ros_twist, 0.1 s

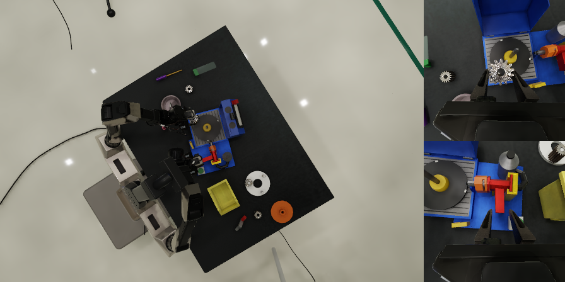R 313 -23 79, 69 -17 -71, -21 -98 3, 38. L 400 184 126, 64 -29 -71, -41 -91 0, 50. Camera 382 -31 1459, 3 5 -100, 85 -52 0

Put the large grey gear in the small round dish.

right_twist: {linear: {x: 0.000, y: 0.000, z: 0.000}, angular: {x: 0.00, y: 0.00, z: 0.00}}
right_gripper: {position: 0.038}
left_twist: {linear: {x: -0.033, y: 0.073, z: -0.014}, angular: {x: 0.00, y: 0.00, z: 0.06}}
left_gripper: {position: 0.007}
